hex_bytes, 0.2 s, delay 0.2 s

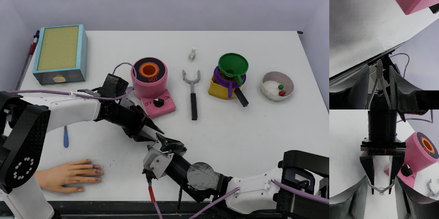R -27 614 255, -73 6 68, 53 -57 63, 37. L -22 675 304, 72 69 -2, 54 -55 64, 27. Camera 727, 0 86 51, 100 -1 0

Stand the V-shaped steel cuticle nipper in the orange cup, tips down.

800800800800800800FFF7CD85F72C7E480980FB3F
